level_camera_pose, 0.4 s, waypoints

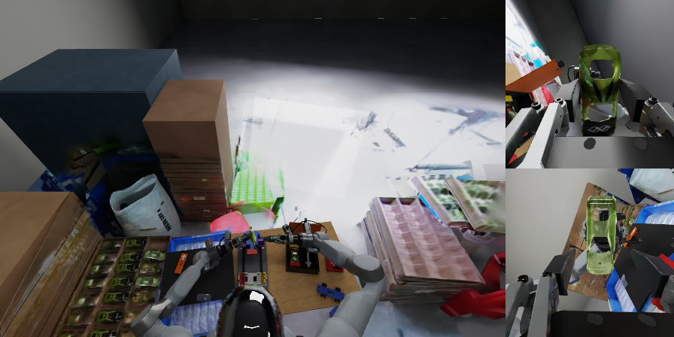R 61 1104 579, -100 -3 2, -2 94 33, 67. L -14 1098 599, 89 -30 35, -16 -91 -37, 47. Camera 1436, 0 71 71, 100 0 0
R515776395400497502498594533067 L497774400589470535484409463047

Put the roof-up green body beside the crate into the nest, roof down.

R503776395400498502499594533067 L496774400589470535484409463035
